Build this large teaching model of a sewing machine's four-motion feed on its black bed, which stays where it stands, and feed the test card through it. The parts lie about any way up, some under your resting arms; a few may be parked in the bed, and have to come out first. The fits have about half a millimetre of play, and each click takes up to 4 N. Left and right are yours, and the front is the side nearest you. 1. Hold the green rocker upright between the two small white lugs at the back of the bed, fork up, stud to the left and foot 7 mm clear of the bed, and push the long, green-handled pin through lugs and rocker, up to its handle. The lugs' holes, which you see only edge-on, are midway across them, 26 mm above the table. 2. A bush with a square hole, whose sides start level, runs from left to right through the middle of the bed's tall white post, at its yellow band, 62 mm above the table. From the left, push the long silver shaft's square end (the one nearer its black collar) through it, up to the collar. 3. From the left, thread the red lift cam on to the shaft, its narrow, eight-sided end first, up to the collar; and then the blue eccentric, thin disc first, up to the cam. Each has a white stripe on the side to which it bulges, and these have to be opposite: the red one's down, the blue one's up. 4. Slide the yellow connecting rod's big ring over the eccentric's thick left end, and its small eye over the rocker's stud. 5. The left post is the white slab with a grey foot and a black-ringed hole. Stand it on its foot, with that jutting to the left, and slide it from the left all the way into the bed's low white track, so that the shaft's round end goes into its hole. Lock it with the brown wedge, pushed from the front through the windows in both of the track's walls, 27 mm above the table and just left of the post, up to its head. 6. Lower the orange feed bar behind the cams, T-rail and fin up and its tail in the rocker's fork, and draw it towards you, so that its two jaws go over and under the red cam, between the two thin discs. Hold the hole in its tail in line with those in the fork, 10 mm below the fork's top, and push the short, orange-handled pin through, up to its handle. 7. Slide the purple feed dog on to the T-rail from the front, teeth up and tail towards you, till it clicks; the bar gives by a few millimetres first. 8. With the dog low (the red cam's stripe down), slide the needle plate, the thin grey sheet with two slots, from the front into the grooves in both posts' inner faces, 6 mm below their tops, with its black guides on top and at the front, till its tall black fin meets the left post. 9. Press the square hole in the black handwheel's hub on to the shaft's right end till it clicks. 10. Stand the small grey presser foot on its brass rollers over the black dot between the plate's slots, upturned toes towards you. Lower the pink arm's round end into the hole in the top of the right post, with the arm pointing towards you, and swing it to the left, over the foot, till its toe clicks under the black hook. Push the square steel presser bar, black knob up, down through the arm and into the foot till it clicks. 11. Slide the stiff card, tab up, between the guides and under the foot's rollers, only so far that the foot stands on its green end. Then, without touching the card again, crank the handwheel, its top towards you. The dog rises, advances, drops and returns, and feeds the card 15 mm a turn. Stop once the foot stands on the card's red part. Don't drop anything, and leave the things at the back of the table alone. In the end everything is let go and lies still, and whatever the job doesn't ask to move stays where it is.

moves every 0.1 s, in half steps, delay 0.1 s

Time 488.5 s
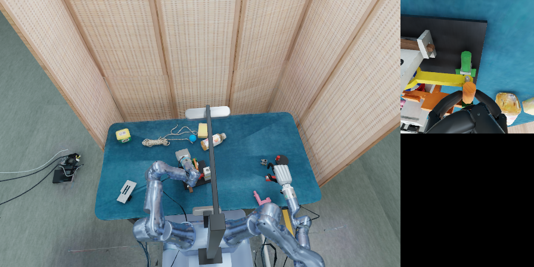C557 R592803382426560532495448586025e602763266 L477830411549587505468513594016e448738357

L504500500
L504498500
L504498500
L504500500
L504500500
L504500500
L504500500
L504500500
L504498500
L504498500
L504498500
L504498500
L504498500
L504498500
L504498500
L504498500
L504498500
L504498500
L504498500
L504498500
L503498501
L501498502
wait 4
L501498502501500502524
L501498502501500502524
L500498500500498500515
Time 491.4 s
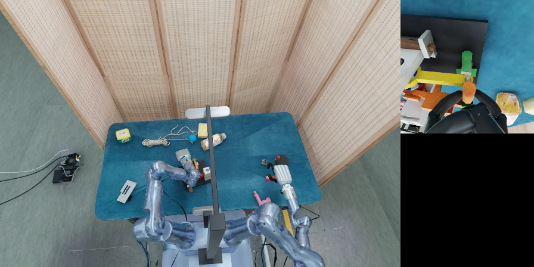C557 R592803382426560532495448586026e602763266 L478829411549587505468512594021e448738357

L494502497500498500505
L492504498
L488502500
L487502498
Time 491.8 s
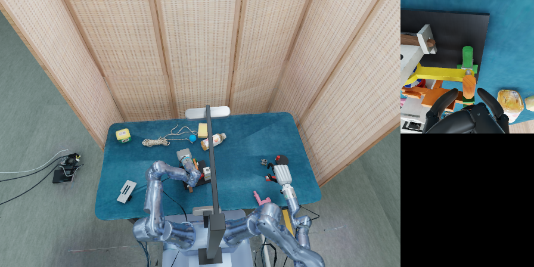C557 R592803382426560532495448586026e602763266 L479829411550586505469512594028e448738357

L488502500
L488502500
L476502495
L466502492
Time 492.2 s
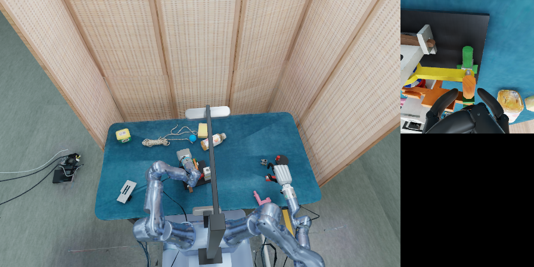C557 R592803382426560532495448586026e602763266 L479829411551586505469513594028e448738357

L461502492
L473500497
L477502496
L475502496
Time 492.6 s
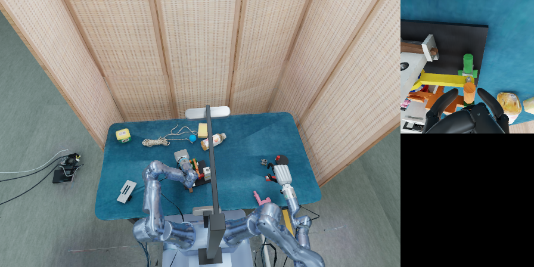C557 R592803382426560532495448586026e602763266 L476829409551586505469513594028e444738356

L472502495
L473500497
L473500497
L475502496
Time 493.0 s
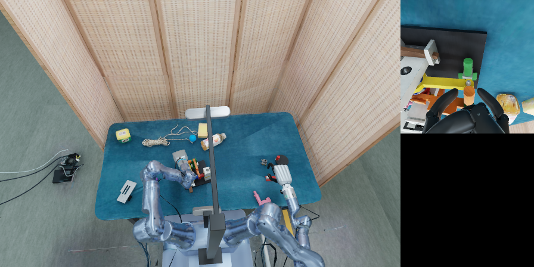C557 R592803382426560532495448586026e602763266 L473829409551586505469513594028e443737356

L480502497
L486500499
L488500500
L488502500
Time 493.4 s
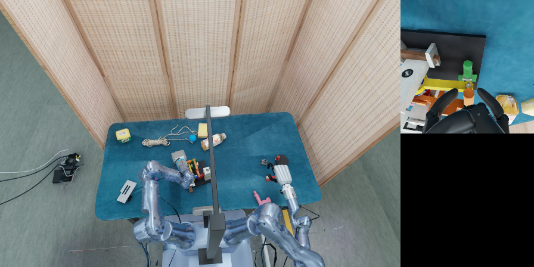C557 R592803382426560532495448586026e602763266 L471829409550586505469512594028e441737356

L488502500
L488502500
L488502500
L488502500
L492502498
L492502498
L492502498
L492502498
L492502498
L495502498
hold
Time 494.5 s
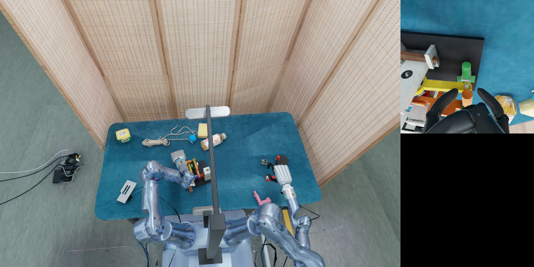C557 R592803382426560532495448586026e602763266 L471829409550587506468512594029e441737356

hold
hold
L497504499512498505474
L497506499523496508474
L503508496526498511490
